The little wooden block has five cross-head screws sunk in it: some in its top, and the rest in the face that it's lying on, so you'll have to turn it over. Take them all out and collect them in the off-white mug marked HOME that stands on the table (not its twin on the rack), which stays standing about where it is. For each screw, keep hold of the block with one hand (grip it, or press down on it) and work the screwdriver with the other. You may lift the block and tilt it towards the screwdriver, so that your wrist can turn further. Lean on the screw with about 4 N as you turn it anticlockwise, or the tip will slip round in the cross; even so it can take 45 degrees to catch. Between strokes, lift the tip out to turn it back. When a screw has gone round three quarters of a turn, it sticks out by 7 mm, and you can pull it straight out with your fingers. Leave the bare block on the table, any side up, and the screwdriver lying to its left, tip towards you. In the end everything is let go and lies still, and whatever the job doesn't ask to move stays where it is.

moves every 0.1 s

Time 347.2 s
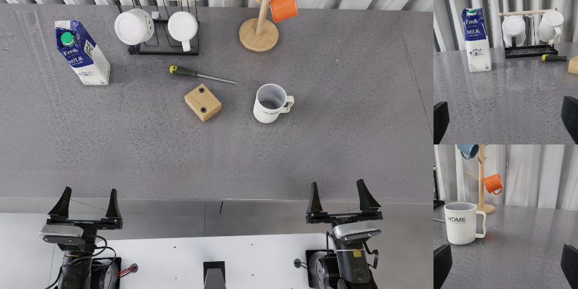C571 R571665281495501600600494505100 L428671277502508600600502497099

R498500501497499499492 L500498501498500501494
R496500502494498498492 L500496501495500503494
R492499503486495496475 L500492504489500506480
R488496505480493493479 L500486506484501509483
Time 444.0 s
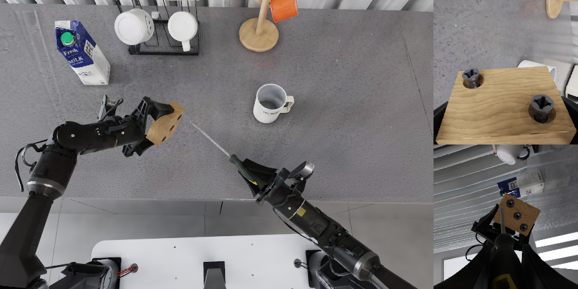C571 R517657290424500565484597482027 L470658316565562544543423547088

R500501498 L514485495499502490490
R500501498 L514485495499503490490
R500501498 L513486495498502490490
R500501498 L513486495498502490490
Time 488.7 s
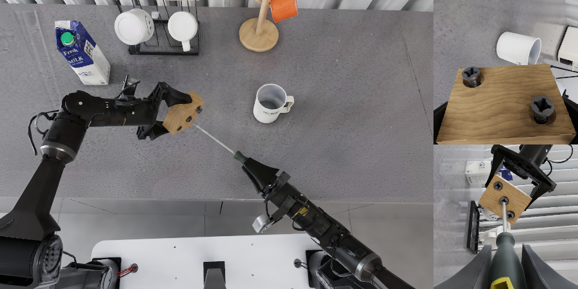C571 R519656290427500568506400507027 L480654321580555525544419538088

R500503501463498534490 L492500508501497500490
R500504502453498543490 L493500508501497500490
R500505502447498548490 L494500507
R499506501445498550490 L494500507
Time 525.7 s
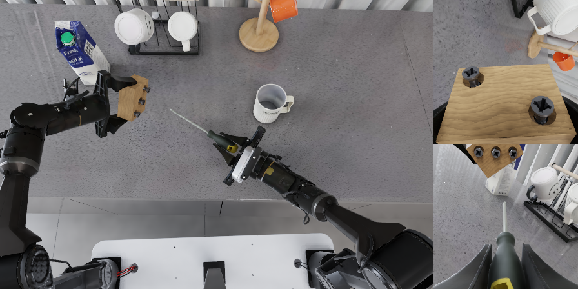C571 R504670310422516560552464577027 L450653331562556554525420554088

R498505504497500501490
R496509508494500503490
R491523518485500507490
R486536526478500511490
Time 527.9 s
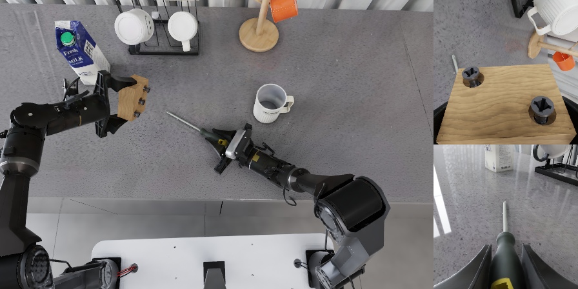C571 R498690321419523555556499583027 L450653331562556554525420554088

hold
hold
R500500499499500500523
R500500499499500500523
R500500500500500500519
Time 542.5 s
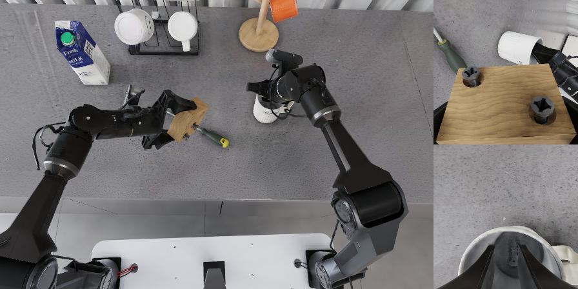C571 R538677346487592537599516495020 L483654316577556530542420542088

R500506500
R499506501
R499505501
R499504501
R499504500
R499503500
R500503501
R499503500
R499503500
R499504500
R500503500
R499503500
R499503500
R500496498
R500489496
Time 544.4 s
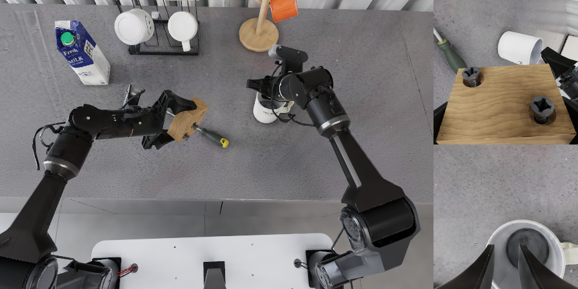C571 R535666344482585549597522497023 L483654316577556530542420542088

R451493502530498516506
R449497500530496518500
R449491490530493521500
R448484482530491523500
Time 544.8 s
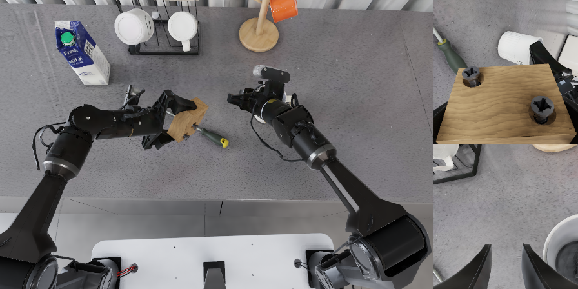C571 R520669341466565568592539509027 L483654316577556530542420542088

R450479469529489527500
R451476459527487530500
R456473447524484532500
R459470438523481533500
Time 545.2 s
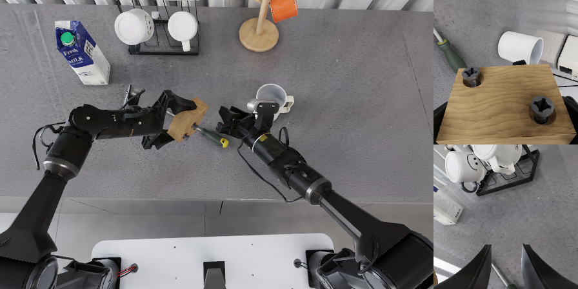C571 R507666327443534575575558531027 L483654316577556530542420542088

R465469442519482531500
R470470448515483528500
R475473465511487522500
R478478477509490517500
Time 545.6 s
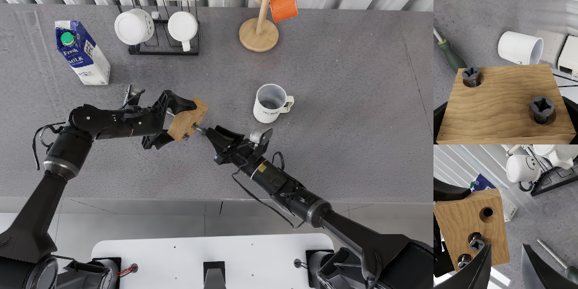C571 R499660312427509568553570548027 L483654316577556530542420542088

R482482487506493512500
R485489492504495509500
R489495496502496506500
R492496498502497505500
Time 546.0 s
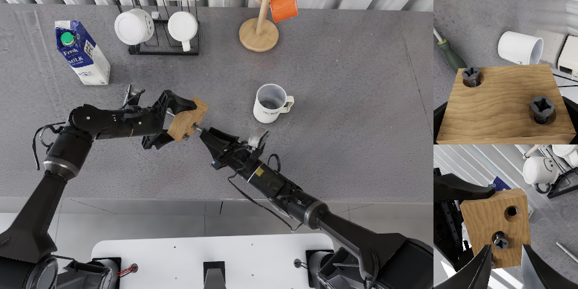C571 R496657310424503565547571552027 L483654316577556530542420542088

R494496499502498505500
R494496499502498504500
R494496499502498504500
R494496499502498504500
R494496499502498504500
R494496499502498504500
R494496499502498504500
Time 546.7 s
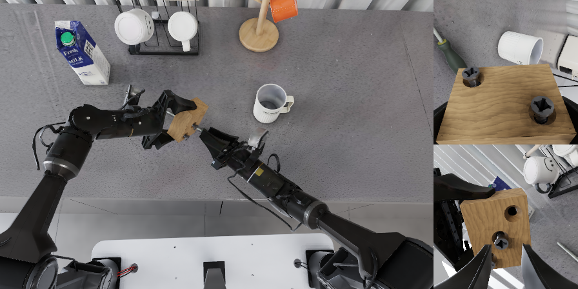C571 R496657310424502565547571552027 L483654316577556530542420542088

R494496499502498504500
R496495499502499504500
R497495499502499503500
R498496499
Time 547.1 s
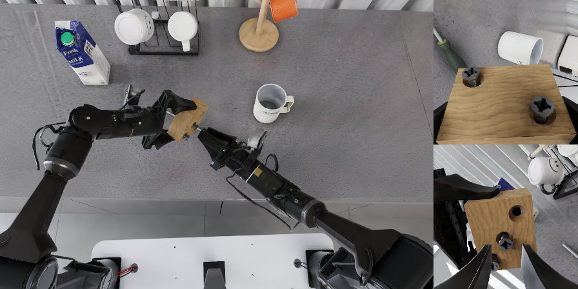C571 R495657309423499564544572554027 L483654316577556530542420542088

R499498500
hold
hold
hold
hold
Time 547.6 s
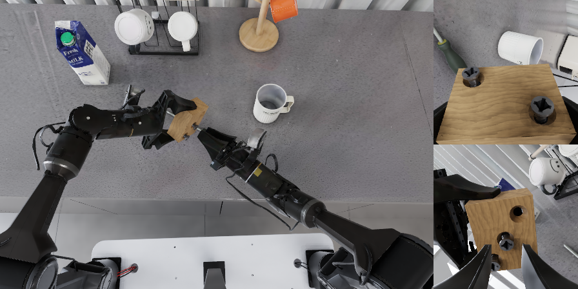C571 R495657309423499564544572554027 L483654316577556530542420542088

hold
hold
R496498503
R493497506501501501500
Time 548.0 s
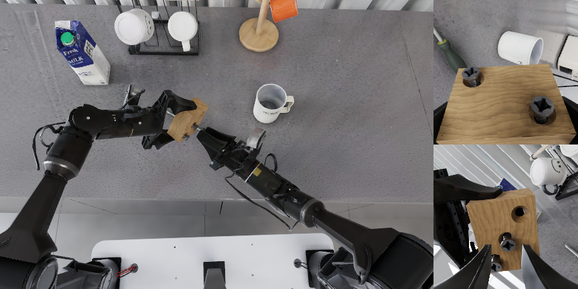C571 R494656310423498564543572554027 L483654316577556530542420542088

R488496511502502502500
R486496514502502502500
R488496513502502502500
R491496510502502502500
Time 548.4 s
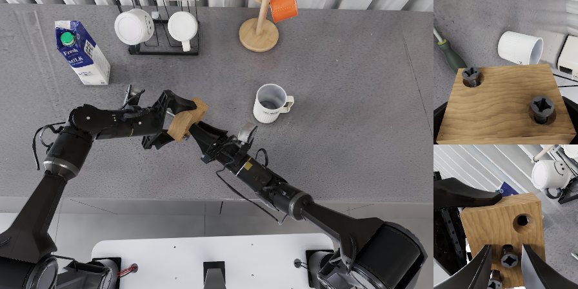C571 R490656314424496565542573554027 L483654316577556530542420542088

R494496506
R496495504
R498495502502501500495
R499496501502500500495
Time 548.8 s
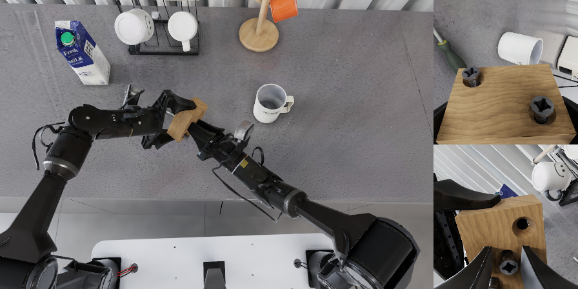C571 R488656315425495566542573554024 L483654317577556530542420543088

R500496500502500500492
R500495500502500500492
R500495499502500500492
R500495499502500500493
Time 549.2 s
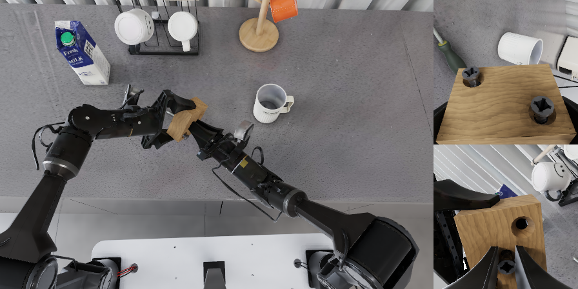C571 R488656315425495566542573554015 L483654317577556531542420543088

R501495500502500500494
R501495500501500500495
R500495500501500500495
R500495499501500500506
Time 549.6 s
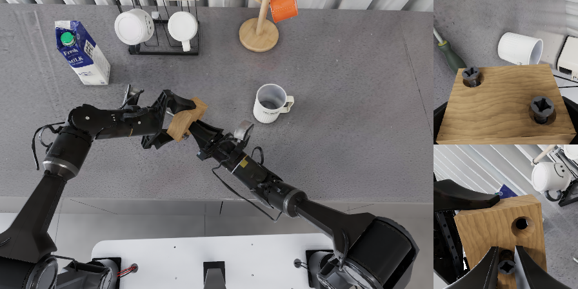C571 R488656315425495566542573554014 L483654317577556531542420543088

R500495499
R500495500
R500495500
R500495500
R500495500
R501495500
R501496499
R501496499
R500496499
R501496499
R501496499
R501496499
R502496498
R504497497
R506498494
R509498492
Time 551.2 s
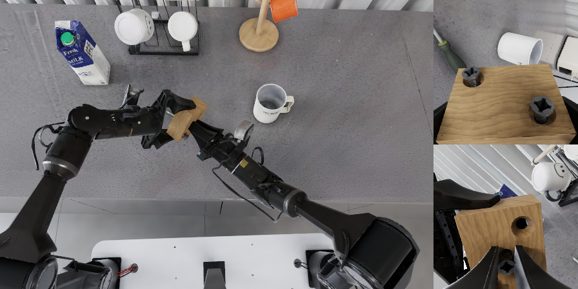C571 R489656315425495566543573554014 L483654317577556531542420543088

R512499488
R515499487
R516500484
R517500483
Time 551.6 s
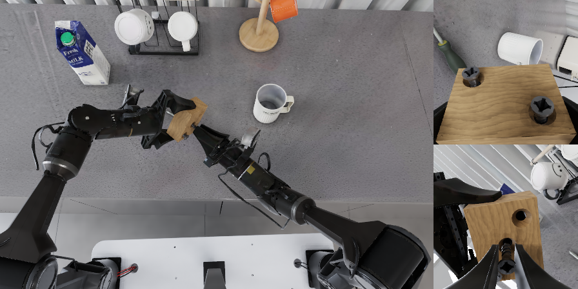C571 R492656311425495566542573554014 L483654317577556531542420543088

R516501484
R516502485
R514502488
R512502491
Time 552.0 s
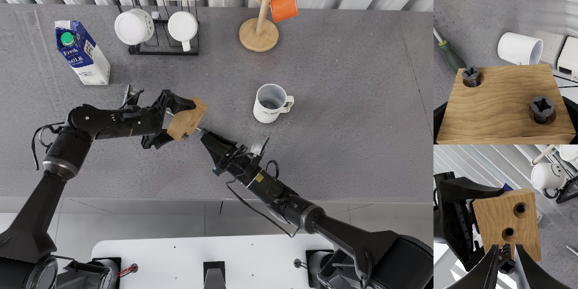C571 R497656307425494566542573554014 L483654317577556531542420543088

R508502494
R505502496
R504503498
R503503498
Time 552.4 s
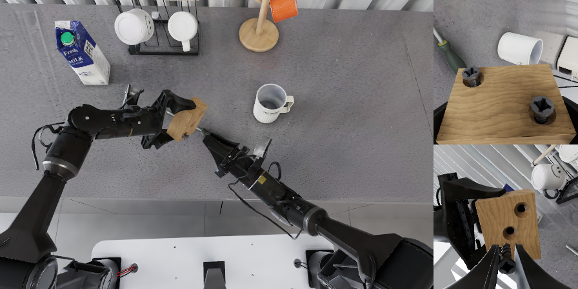C571 R498656306425494566542573555014 L483654317577556531542420543088

R503503498
R503503499
R503503499
R503503499
R503503498
R503503498
R503503499
R503503499
R503503499
R510505496499501498500
R517507494499502496500
R519513515495507488500
R518519537491511480500
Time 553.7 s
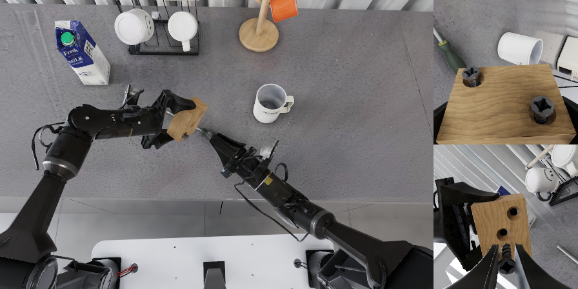C571 R502657308428499569548571552014 L483654317577556531542420543088

R517522557487514473500
R517520565485515471500
R522521564482514471500
R528523560479513471500
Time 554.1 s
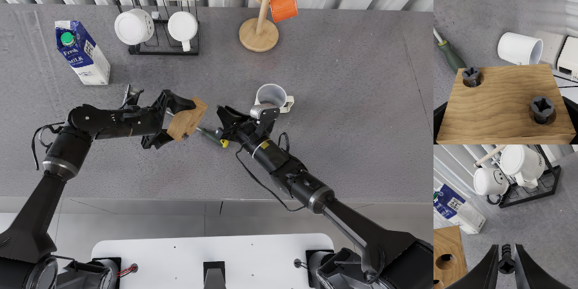C571 R507660328443528577574559533014 L483654317577556531542420543088

R536520550476512473500
R540517541476511474500
R544513529474508476500
R547510520473507478500
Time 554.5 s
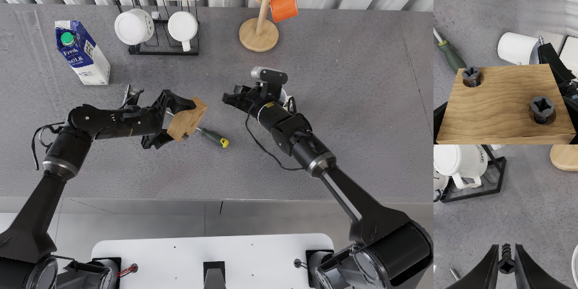C571 R518662343464559572590542512014 L483654317577556531542420543088

R549506508472505480500
R550503499471504481500
R544502491473503485500
R538502485476502488500
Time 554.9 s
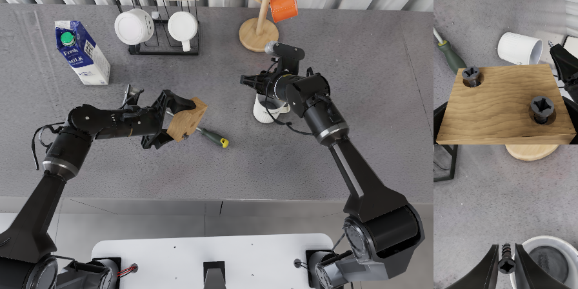C571 R532661347479580556597526499014 L483654317577556531542420543088

R527503483481501492500
R520503484485500494500
R514504486488500496500
R511505487490500497500
